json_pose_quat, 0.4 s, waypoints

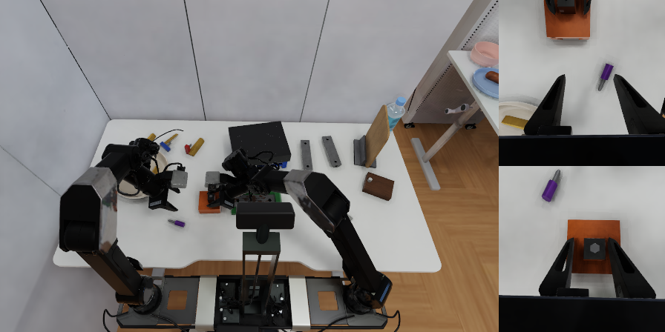R 274 140 49, -3 77 -64, 100 5 1, 42. L 243 239 101, 2 -42 -91, -100 -5 0, 60. Camera -133 22 853, 56 -1 -83, 0 -100 1
{"right": {"position": [0.274, 0.140, 0.049], "rotation": [0.306, -0.623, -0.656, -0.296], "gripper": 0.042}, "left": {"position": [0.243, 0.239, 0.101], "rotation": [0.148, 0.706, -0.674, 0.157], "gripper": 0.060}}

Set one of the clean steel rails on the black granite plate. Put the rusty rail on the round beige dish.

{"right": {"position": [0.289, 0.103, 0.097], "rotation": [0.290, -0.654, -0.625, -0.313], "gripper": 0.047}, "left": {"position": [0.245, 0.213, 0.105], "rotation": [0.156, 0.704, -0.673, 0.164], "gripper": 0.061}}
